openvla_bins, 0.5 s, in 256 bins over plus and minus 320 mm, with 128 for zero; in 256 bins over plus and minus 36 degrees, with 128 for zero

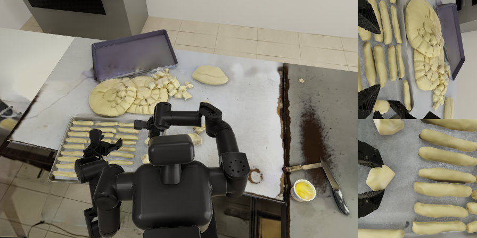R -187 137 1370, -31 48 82, -2 -86 51, 39. L -374 98 1241, 18 -37 91, 98 18 -12, 95. Camera 1274, -3 -51 -86

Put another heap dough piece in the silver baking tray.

128 127 126 128 127 129 186 128 128 128 128 128 128 255
